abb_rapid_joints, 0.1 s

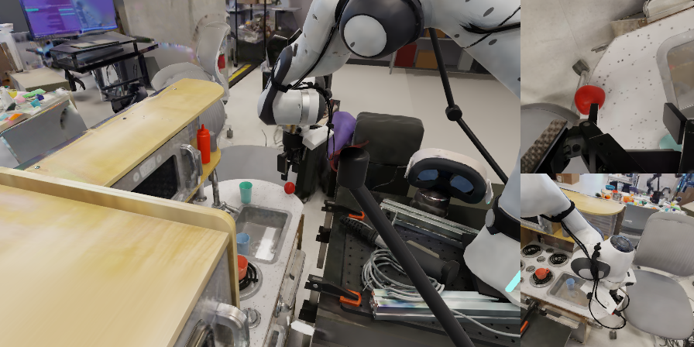R joints 0 55 -33 -104 54 144 -50, 520 -340 172, 3 3 -100, 30 95 4, 65. Camera 312 586 747, 28 -81 -52, -95 -32 0
MoveAbsJ [-0.5,55.2,-33.5,-103.7,53.9,143.7,-50.3], vmax, fine, tool0;
g_MoveTo 65.4;

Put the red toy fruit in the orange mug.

MoveAbsJ [-4.5,63.2,-34.9,-92.4,51.0,139.9,-45.2], vmax, fine, tool0;
g_MoveTo 66.3;
